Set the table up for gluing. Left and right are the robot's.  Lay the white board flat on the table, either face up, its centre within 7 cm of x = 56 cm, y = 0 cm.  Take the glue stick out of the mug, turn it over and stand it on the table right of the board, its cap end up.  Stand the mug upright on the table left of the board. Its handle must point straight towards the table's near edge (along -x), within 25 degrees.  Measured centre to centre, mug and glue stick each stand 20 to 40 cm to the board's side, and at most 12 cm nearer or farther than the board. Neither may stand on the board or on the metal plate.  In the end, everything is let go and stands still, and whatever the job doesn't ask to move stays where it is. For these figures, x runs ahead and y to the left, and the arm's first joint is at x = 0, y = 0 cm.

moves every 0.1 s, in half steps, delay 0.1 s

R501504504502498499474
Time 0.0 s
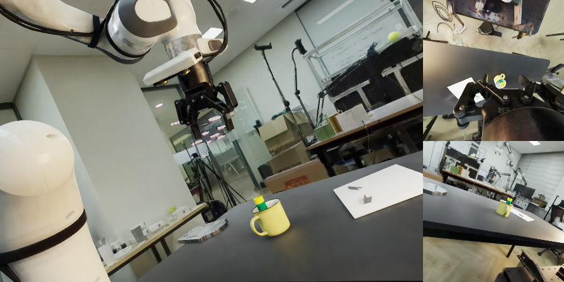C496 R509484403487598518421479557088e421392323

R503508509504496499474
R504514516507492498478
R506520523509490497488
R508528536516486496500
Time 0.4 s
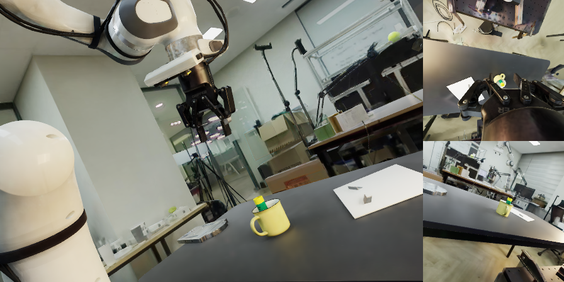C496 R510485403488597519419479555062e422392323

R510536545520482495500
R511546553525476493500
R514554560528472491500
R515560569530468490500
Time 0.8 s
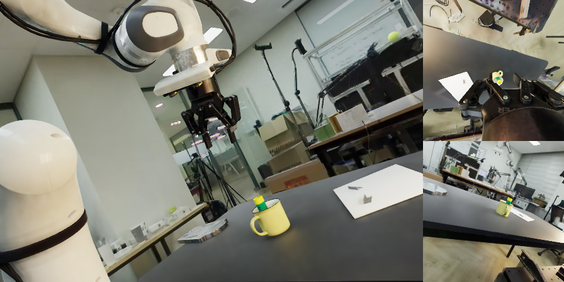C496 R512491410489596527413477544062e427391325

R518564574533464489500
R517550557526472491500
R519552558526472491500
R521552563528470490500
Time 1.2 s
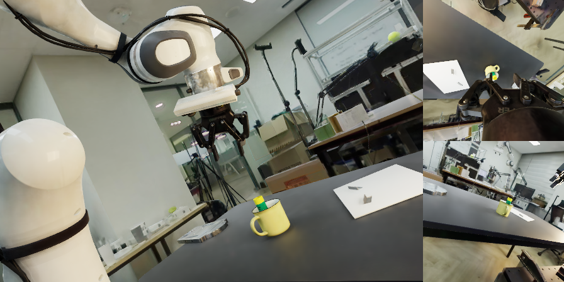C496 R513500419487591539407476527062e435390328

R518542553524476490500
R522550554522474488500
R523554563525472486500
R523542555522476490500
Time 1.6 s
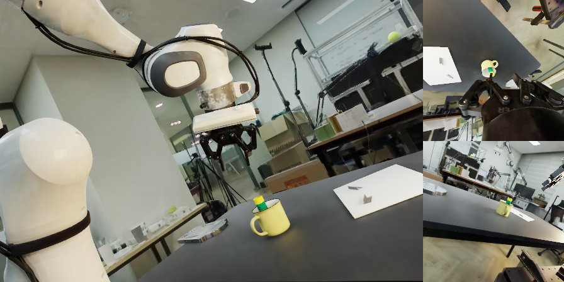C496 R514507427485586549403477510062e443389335

R531548559522474488500
R537552565525470485500
R534542556520476487500
R534550560520472487500
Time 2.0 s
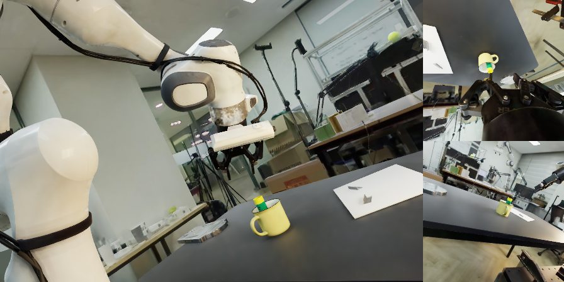C496 R516514434482580558402482496062e449390346

R534552568523468486500
R531540559520474489500
R531546557520474489500
R529544557520474489500
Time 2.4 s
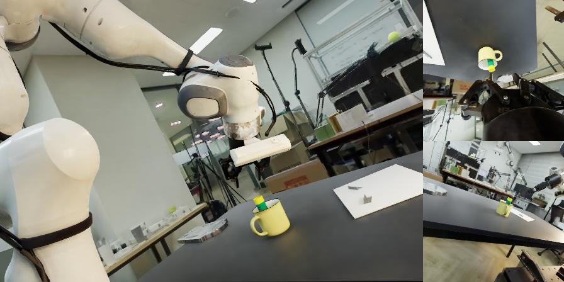C496 R518521442478574563403487481062e454392361

R527536550519478491500
R529532544517480492500
R526528539515482492500
R522522538514484494500
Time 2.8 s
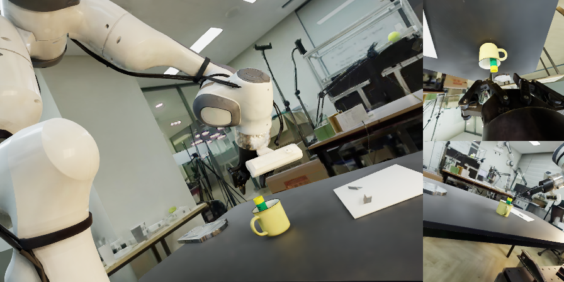C496 R520526447474570566405493471062e457396373

R518516532512488495500
R517512528512490495500
R515508527512490495500
R514506525511492497500
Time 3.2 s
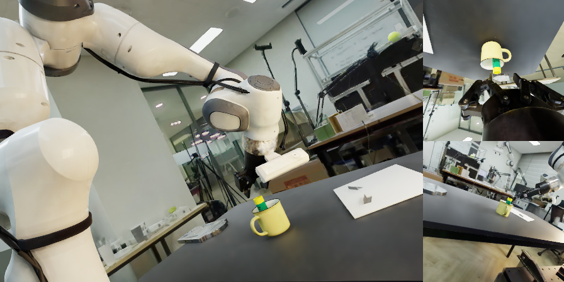C496 R521529450472568568406496465062e460400379

R514506525511492497500
R513508527511492497500
R512506522511492497500
R509502517509494498500
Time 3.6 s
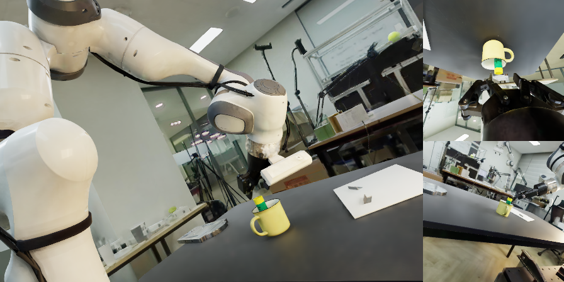C496 R521531452471567569407498462062e461402382

R508498515506496500500
R509494513506498500500
R507492512506498500500
R507492512506500500500
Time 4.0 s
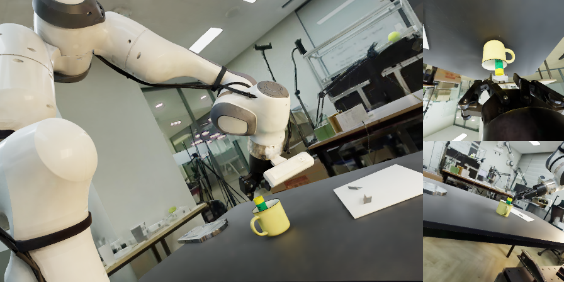C496 R522532452470566569408498461062e462402383

R507492512506500500500
R507492512506500500500
R505494510506498500500
R505494510506498500500
R506494508
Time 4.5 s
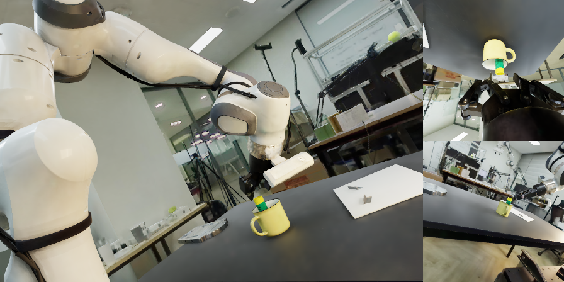C496 R522531453470566569408499461062e462403383

R504496507
R504496507
R504496507
R504496507
R504496507
R503498505
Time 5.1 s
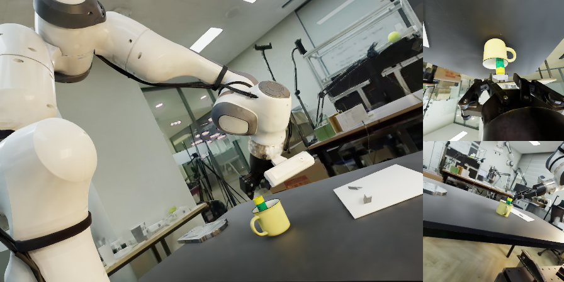C496 R522531454470565570408499461062e463403383

R501498502
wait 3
R498504506
R495508509
R492522519
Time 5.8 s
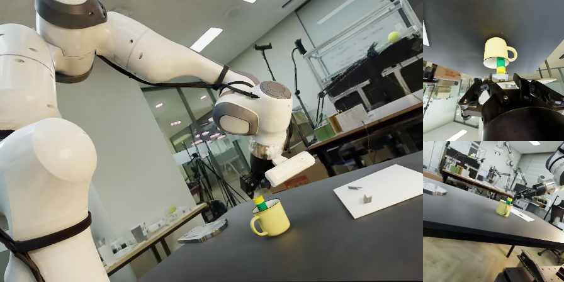C496 R522531454470564570408500461062e463403384

R488536526
R487546531
R486552533
R490544526
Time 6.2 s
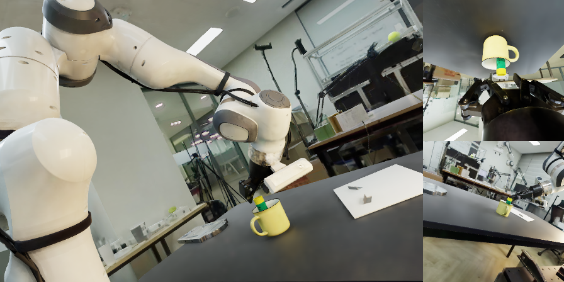C496 R520536459469563571408499461062e464406387

R497534518
R503520509497502497460
R508510502497502497460
R506504500497502497460
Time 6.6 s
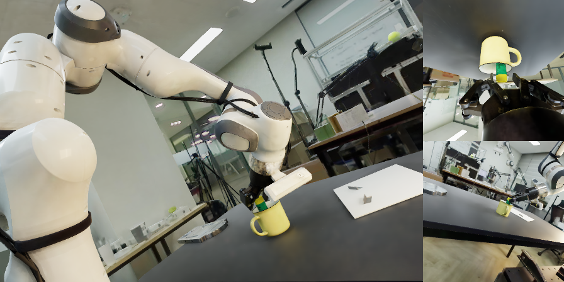C496 R518540461468563571408499460048e464408390

R507502498497502497460
R505502497497502497462
R505502497497502497469
R505502497497502497470
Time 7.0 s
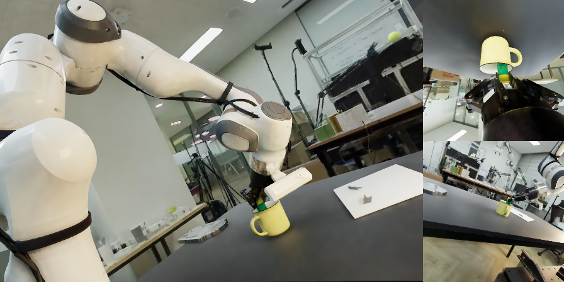C496 R518540461468563571408499460030e464409391

R505502497497502497470
R505502497
R505502497
R505502497
R503502497
R501496498
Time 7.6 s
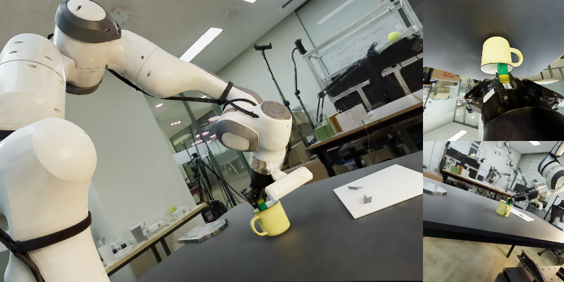C496 R519540461469564571408500460030e464408391

R499490498
R499472498
R499456498
R494426500
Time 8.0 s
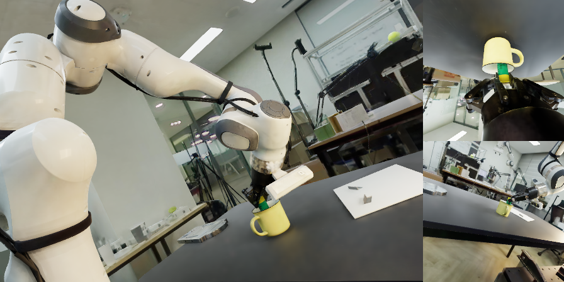C496 R521539462471564571408501461030e464407389

R492404500
R490388497
R489382495
R484394491
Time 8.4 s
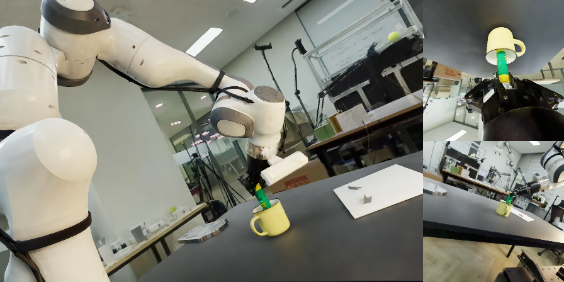C496 R523526463471565571408502461030e462403383

R481410488
R475436484
R473456484
R474476482
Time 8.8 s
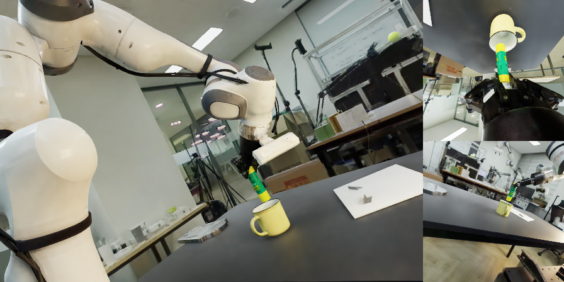C496 R523515464471564571408502461030e459398377

R476486483
R478492483
R479494486
R479492486
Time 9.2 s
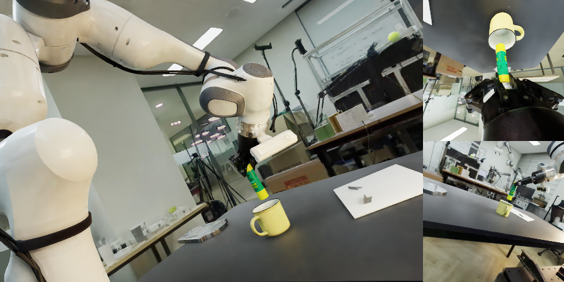C496 R523515464471564571408502461030e458397375

R479492486
R479492486
R479492486
R479492486
R483490489
R488490492
R495494496
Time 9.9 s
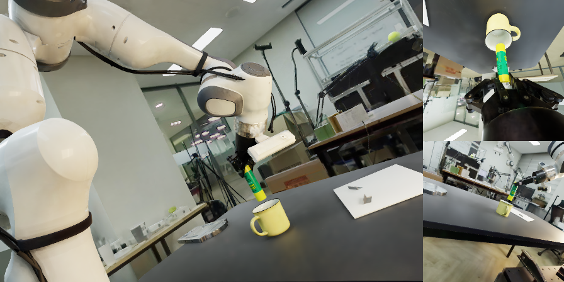C496 R520514462470565570408500461030e458397374

R499498498
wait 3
R503502497
R506502493496500499490
R515504484491500495490
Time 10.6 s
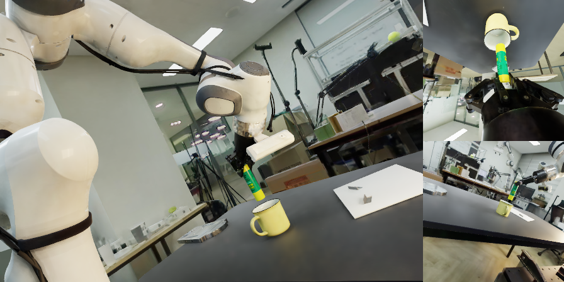C496 R520514462470565570408500461030e457396373

R524504476485500494490
R535504465478500491490
R544504457472500488490
R557506448467500484490
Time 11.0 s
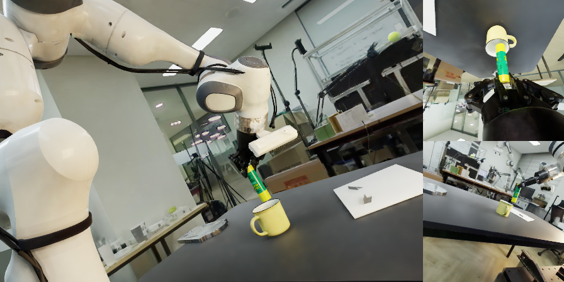C496 R524516455473574562408499461030e457396372

R563510443461500482490
R549506462470500487490
R551514463470500487490
R555522456465500485490
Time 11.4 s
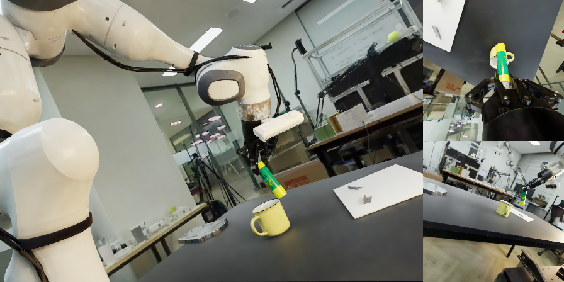C496 R532517447479585548408500461030e456395371

R549524462470502487490
R554532459467502486490
R559544455461500484490
R555544462467500486490
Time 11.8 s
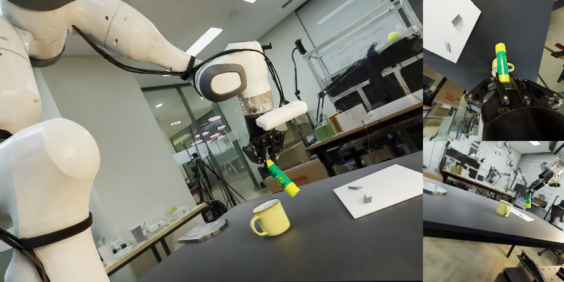C496 R537519439486593534408500461030e456396372

R559552461463500485490
R563558456459500484490
R555552462464500487490
R560556459461502484490
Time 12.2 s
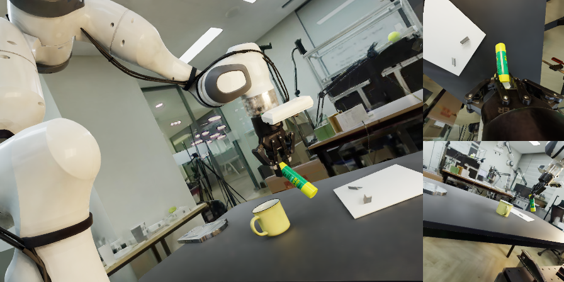C496 R544525431493598517408500461030e457398377

R564560454457502483490
R557552461463500485490
R560556457461500484490
R565560450457500483490
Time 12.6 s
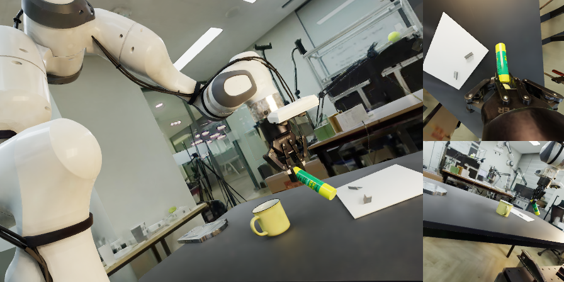C496 R550531425500600501408500461030e458402385

R559552457463502485490
R562556452461502484490
R565558448457500483490
R559552455461500484490
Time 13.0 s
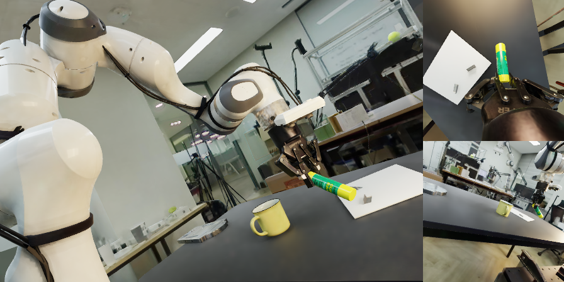C496 R556537418507598484408500461030e458408393

R563556450459500484490
R564560444455500483490
R558552452461502484490
R558554452461502484490
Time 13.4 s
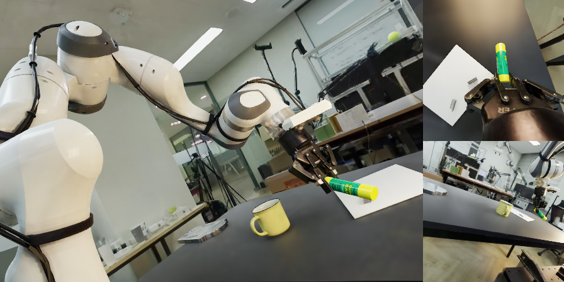C496 R563543411514593467408500461030e458417402

R558556450459500484490
R556562450461500484490
R552566451462500487490
R545570459470502489490
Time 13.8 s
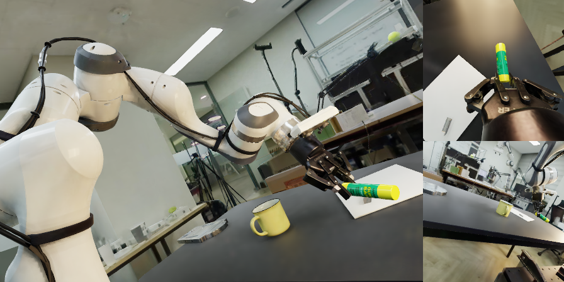C496 R568549405521586453408501461030e459427410

R539570468473502492490
R530572476481502494490
R525574480486502498490
R517568484490502499490
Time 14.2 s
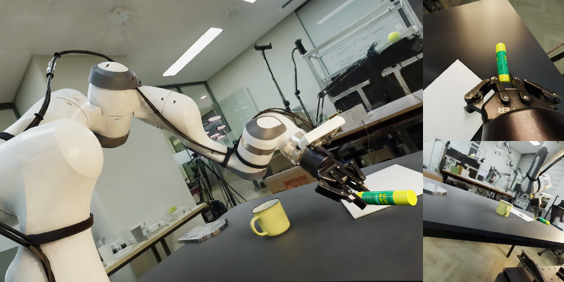C496 R572556402525580445408501461030e460436415

R513562485493502502490
R510548486495502503534
R508540488497502503534
R505534489499502504534
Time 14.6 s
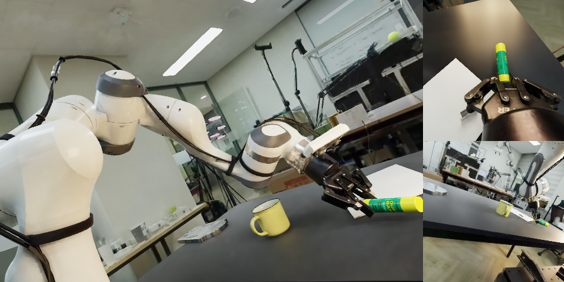C496 R573560402526579444408502460039e461440417

R503532488499504504525
R503532488499504504515
R501532488499504504506
R501534488498504506500
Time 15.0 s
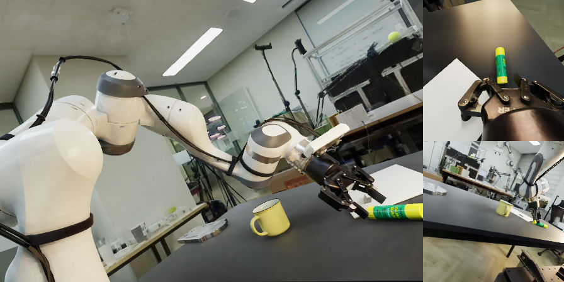C496 R573560402526579444408502460064e461441417

R501534488498504506500
R501534488498504506500
R500534487498504506500
R500534487498504506500
R500530487
R501524490
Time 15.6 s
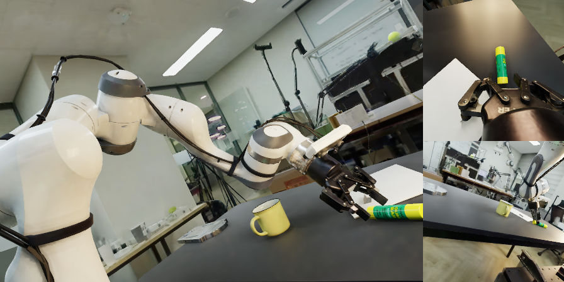C496 R573561401525579444408501461064e462441416

R500522492
R498520491501502504500
R499518489508502509500
R501514490514500510500
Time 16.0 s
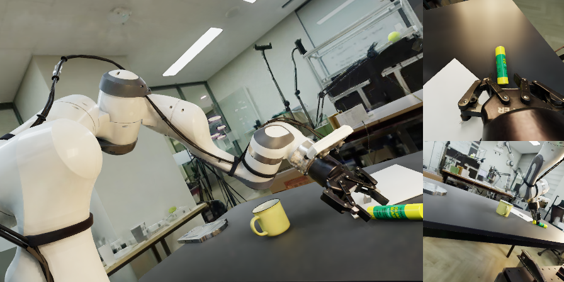C496 R573562401524579444408501461064e463441416

R501506490525500516500
R498500493534500518500
R492492493545500524500
R486484492552498528500
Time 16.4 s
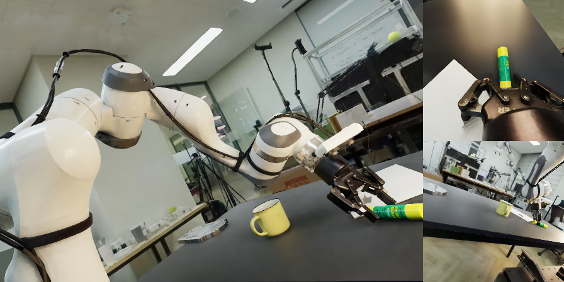C496 R577563399521586453408501461064e469437411

R482482491556498529500
R479478492559498528500
R479478494559496528500
R478480496557496525500
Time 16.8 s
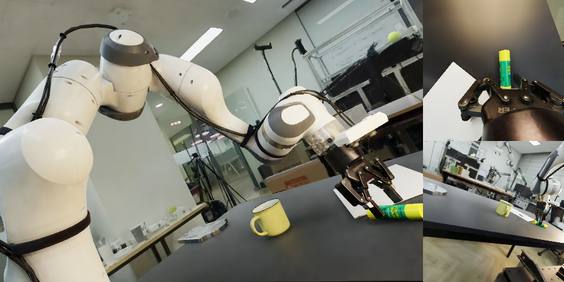C496 R578561397509597476408499462064e480426398

R478482498557496525500
R476486497555496525500
R474490496555494527500
R476490497555494527500
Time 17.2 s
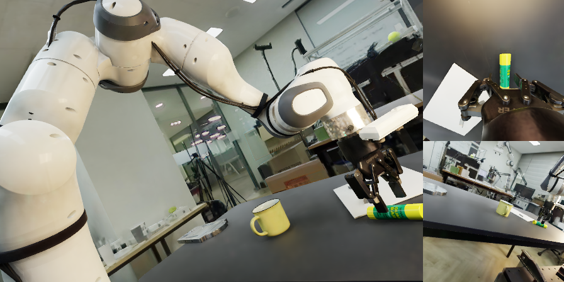C496 R578559395499600503408500461064e488420382

R480492498555494527500
R487492500557494527500
R493494502555494525500
R497496503556494523500
